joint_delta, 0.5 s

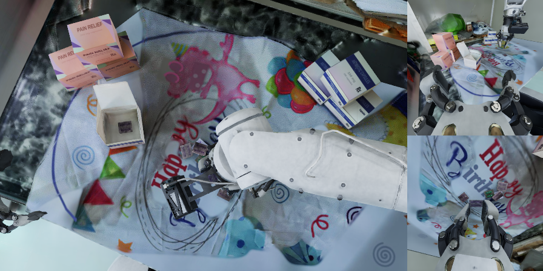R joints -6 -63 -16 -101 -34 -37 57, 311 -25 69, -7 19 -98, 87 49 3, 27. L joints 114 -41 -82 -79 84 -36 67, 270 316 124, 62 -78 6, -78 -62 0, 120. Camera 217 -8 921, 20 1 -98, 7 -100 0

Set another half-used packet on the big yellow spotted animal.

R497590580433542513383473
